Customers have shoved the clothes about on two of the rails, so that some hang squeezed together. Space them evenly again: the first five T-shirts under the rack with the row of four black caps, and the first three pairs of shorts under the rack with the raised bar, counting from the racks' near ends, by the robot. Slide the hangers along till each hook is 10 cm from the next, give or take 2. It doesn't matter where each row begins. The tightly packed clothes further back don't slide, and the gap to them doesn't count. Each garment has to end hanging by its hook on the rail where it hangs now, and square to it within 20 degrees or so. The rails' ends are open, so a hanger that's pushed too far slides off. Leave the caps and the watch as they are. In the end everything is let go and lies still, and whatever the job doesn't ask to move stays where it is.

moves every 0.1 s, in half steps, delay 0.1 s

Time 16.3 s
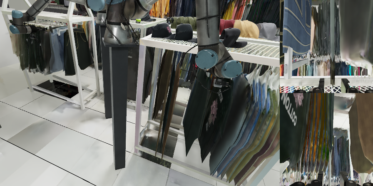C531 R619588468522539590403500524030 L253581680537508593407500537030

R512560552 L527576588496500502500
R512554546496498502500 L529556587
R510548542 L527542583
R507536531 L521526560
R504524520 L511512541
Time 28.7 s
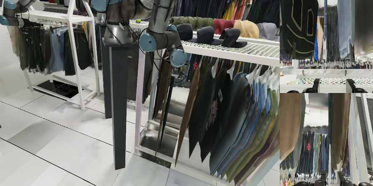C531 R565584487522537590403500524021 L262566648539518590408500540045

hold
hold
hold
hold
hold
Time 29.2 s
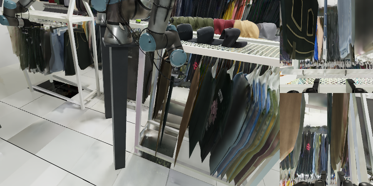C531 R564584487522537590403500524021 L262566648539518590408500540045

R505512510
R506524520497500500500
R511540535
R513554548
R515564555496498502500
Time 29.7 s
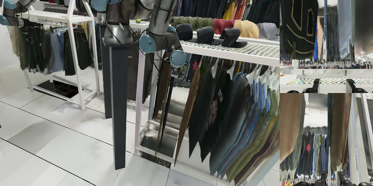C531 R565586489522538590403500524021 L262566648539518590408500540045

R515570560
R515566557496498502500
R513560553
R510544539
R507528525
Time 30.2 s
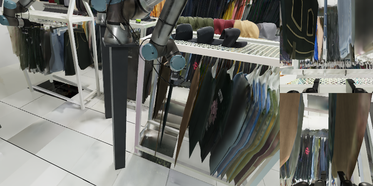C531 R567596497521540589403500523021 L262566648539518590408500540045

R503516514
R502508507
R502504504
hold
hold
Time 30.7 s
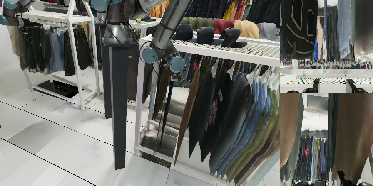C531 R568598500521540589403500523021 L262566648539518590408500540045

hold
hold
hold
R500500500499500499480
R500500500499500499480
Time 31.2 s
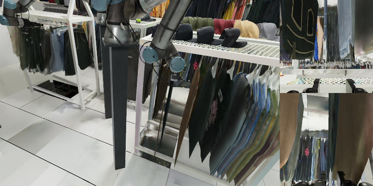C531 R568599500521540589403500523021 L262566648539518590408500540045

R507494496499500499480
R515490492
R536490485500504500489
R556492475500506500492
R571494468500508500492
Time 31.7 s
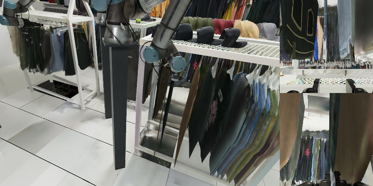C531 R570598499522541589403500524009 L262566648539518590408500540045

R581496463500510500492
R574500468500508500492
R564502472500508500492
R546502480
R529502486
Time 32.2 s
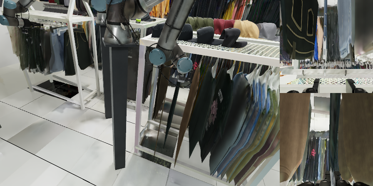C531 R580598495525541588404500528009 L262566648539518590408500540045

R517502494
R508500497
R504500498
hold
hold
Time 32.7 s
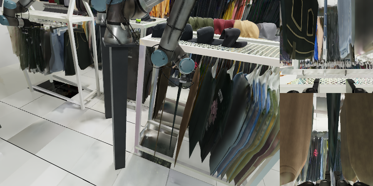C531 R583598493526541587404500529009 L262566648539518590408500540045

R500500500500500500537
R500500500500500500537
R495486487500500500537
R492472476503500500537
R485444451504500498530
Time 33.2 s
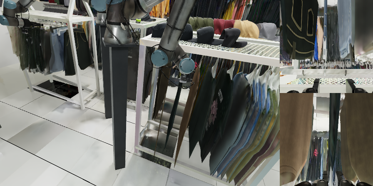C531 R583598493526541587404500529023 L262566648539518590408500540045

R481422433504500498516
R480412405506500497500
R479408382508502497500
R488422352508504497500
R495434329511508497500
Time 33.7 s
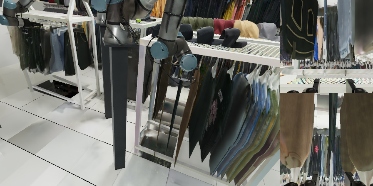C531 R581587482527538588404500529045 L262566648539518590408500540045

R503436315513510495500
R509432309514510494500
R513416310517508494500
R517402314518508492500
R519392324519506491500
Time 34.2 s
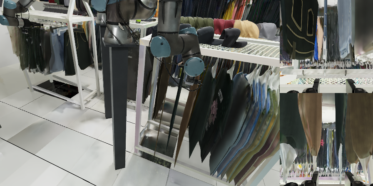C531 R581577455532531590406499534046 L262566648539518590408500540045

R521388334519506491500
R518402361515506492500
R513416386514504494500
R509442423510502495500
R504464452506502497500
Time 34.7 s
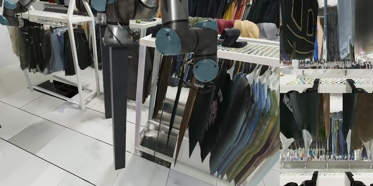C531 R584563432536521591407500536046 L262566648539518590408500540045

R503480473
R501490487
R501494493
R498496496
hold
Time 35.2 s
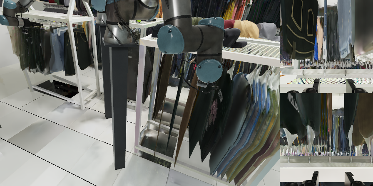C531 R585559428536519591407500537046 L262566648539518590408500540045

hold
hold
hold
hold
hold
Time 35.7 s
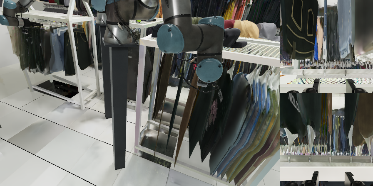C531 R585559427537519591407500537046 L262566648539518590408500540045

hold
hold
hold
hold
hold
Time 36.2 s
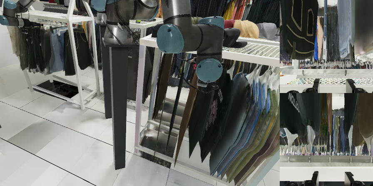C531 R585559428536519591407500537046 L262566648539518590408500540045

hold
hold
hold
hold
hold
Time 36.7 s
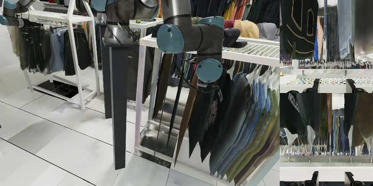C531 R585559428536519591407500537046 L262566648539518590408500540045

done
